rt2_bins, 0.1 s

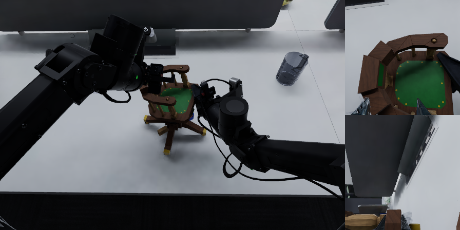R 436 -48 166, 89 42 -19, -10 -23 -97, 12. L 389 72 272, 61 -25 -75, -26 -96 11, 42. Camera 4 4 707, 54 2 -84, -1 -100 -3

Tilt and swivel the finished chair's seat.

0 127 126 126 134 125 128 255 128 128 128 128 128 128 131
